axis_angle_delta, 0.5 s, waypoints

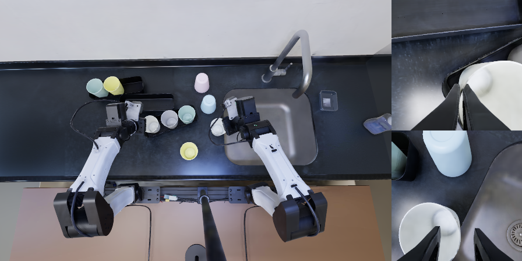R 310 -142 113, 37 27 -89, 42 -90 -11, 33. L 312 228 81, 43 -19 -89, -18 -98 12, 5. Camera 89 -20 875, 23 1 -97, 0 -100 -2

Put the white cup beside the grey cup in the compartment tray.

right position: -0.3 0.1 -3.2; rotation: -0.03 1.00 0.02 1.4; gripper: 3.3
left position: -2.0 0.1 4.2; rotation: 0.04 1.00 0.03 4.3; gripper: 0.0
